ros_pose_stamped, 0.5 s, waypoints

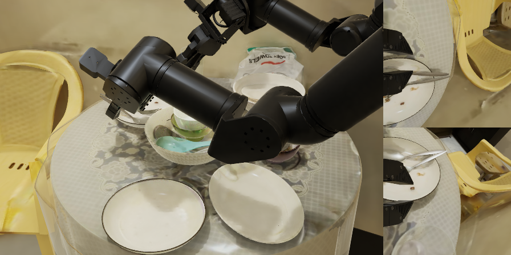R 623 -153 85, 57 28 -78, -21 -86 -46, 29. L 665 58 85, 55 -44 -71, -17 -89 42, 29. Camera 55 805 630, 40 -74 -54, -89 -46 -1
right_pose: {position: {x: 0.6228, y: -0.1531, z: 0.0848}, orientation: {x: -0.927, y: 0.173, z: -0.268, w: 0.199}}
right_gripper: {position: 0.0294}
left_pose: {position: {x: 0.6646, y: 0.0579, z: 0.0850}, orientation: {x: 0.925, y: -0.014, z: 0.299, w: 0.232}}
left_gripper: {position: 0.0290}

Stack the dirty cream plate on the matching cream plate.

right_pose: {position: {x: 0.6225, y: -0.1487, z: 0.0556}, orientation: {x: -0.924, y: 0.188, z: -0.266, w: 0.202}}
right_gripper: {position: 0.0283}
left_pose: {position: {x: 0.6688, y: 0.0488, z: 0.0572}, orientation: {x: 0.927, y: -0.009, z: 0.297, w: 0.231}}
left_gripper: {position: 0.0285}
